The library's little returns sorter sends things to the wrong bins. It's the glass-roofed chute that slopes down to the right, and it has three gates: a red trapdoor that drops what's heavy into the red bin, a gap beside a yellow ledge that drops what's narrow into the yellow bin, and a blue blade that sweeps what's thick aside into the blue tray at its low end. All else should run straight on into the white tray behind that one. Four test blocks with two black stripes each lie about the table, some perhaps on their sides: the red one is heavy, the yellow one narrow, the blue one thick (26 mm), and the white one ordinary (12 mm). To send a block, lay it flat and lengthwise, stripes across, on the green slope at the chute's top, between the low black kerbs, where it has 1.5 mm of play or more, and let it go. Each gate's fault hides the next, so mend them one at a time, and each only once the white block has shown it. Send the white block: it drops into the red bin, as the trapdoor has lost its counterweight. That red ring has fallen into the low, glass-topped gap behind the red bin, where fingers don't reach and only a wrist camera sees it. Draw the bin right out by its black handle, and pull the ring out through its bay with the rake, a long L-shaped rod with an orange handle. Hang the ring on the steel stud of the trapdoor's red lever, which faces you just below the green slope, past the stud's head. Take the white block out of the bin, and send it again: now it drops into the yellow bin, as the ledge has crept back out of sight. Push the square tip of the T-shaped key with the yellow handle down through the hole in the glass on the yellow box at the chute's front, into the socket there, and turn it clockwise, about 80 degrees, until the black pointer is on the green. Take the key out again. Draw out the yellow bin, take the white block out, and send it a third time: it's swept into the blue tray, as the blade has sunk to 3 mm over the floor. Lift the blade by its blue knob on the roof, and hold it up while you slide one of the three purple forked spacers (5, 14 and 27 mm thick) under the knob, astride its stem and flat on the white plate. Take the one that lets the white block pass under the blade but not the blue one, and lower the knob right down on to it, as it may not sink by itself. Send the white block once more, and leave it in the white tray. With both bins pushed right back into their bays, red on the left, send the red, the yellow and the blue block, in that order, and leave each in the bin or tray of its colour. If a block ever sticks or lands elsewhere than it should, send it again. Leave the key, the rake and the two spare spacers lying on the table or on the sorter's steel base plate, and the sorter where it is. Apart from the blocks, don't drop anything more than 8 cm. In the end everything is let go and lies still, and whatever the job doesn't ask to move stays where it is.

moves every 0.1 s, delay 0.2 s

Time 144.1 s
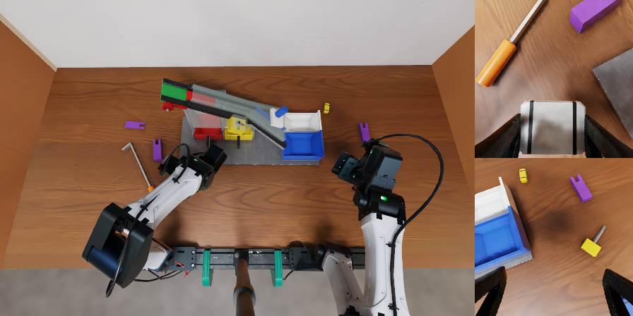C571 R590684308522577560591506459084 L454708302449583523550507587052

R516520497494513503500 L509466519500513500490
R516517499495512503495 L508465517500512500490
R518518501496513503495 L507461517500513501490
R521523501494515504500 L508454522501514501490
